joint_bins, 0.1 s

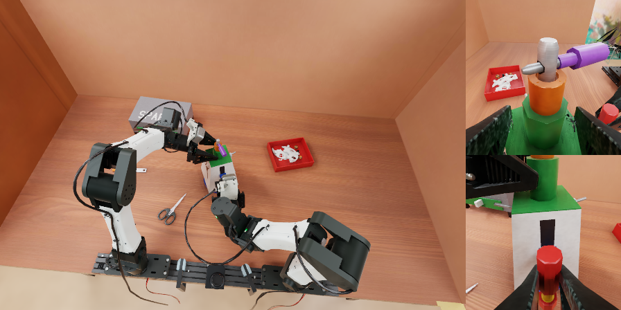R joints 64 80 24 31 44 19, 258 -4 150, 92 25 -31, 26 -96 0, 17. L joints -9 107 71 -27 78 62, 355 35 205, -3 -98 -19, -100 3 1, 58. Camera -132 -47 920, 55 3 -83, 9 -100 2

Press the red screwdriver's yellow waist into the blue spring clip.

128 128 128 128 128 128 8 128 129 128 129 128 128 61
